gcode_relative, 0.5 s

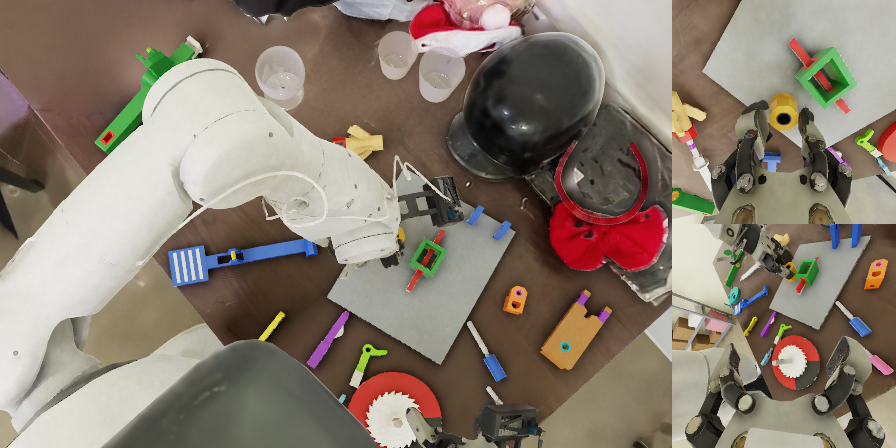R 270 -146 150, 36 80 -49, 62 -59 -52, 120. L 403 71 41, 21 -13 -97, -52 -86 0, 39. Camera 203 -3 1264, 13 12 -98, 69 -72 0

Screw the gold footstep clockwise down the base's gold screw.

T2 G91 G1 X0.7 Y0.2 Z-1.0 A-0.6 B-0.2 C-37.6 S35.0
